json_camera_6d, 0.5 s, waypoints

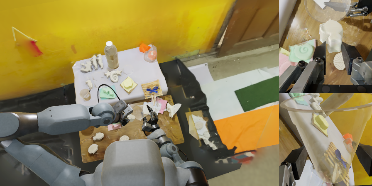R 32 102 1237, -41 -75 51, 46 -66 -60, 69. L -65 144 1124, 30 19 94, 61 72 -34, 23. Camera 1285, 0 -42 -91
{"right": {"position": [0.032, 0.102, 1.237], "rotation": [-0.785, 0.012, -0.619, 0.459, -0.659, -0.596], "gripper": 0.069}, "left": {"position": [-0.065, 0.144, 1.124], "rotation": [0.737, -0.668, -0.102, 0.606, 0.720, -0.337], "gripper": 0.023}}

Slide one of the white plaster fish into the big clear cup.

{"right": {"position": [0.032, 0.102, 1.237], "rotation": [-0.787, 0.010, -0.617, 0.459, -0.659, -0.596], "gripper": 0.028}, "left": {"position": [-0.018, 0.126, 1.176], "rotation": [0.701, -0.687, -0.195, 0.610, 0.718, -0.337], "gripper": 0.000}}
